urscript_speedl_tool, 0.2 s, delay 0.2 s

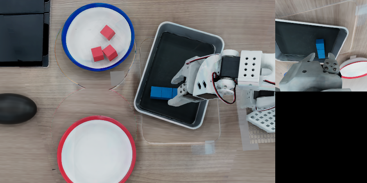R 68 619 137, -40 92 5, -18 -3 -98, 31. Camera 666, 0 98 21, 100 0 0

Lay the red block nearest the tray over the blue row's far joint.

speedl(in_tool([-0.130, -0.035, 0.015, 0.11, 0.01, 0.67]), a=5)
rq_move(185)
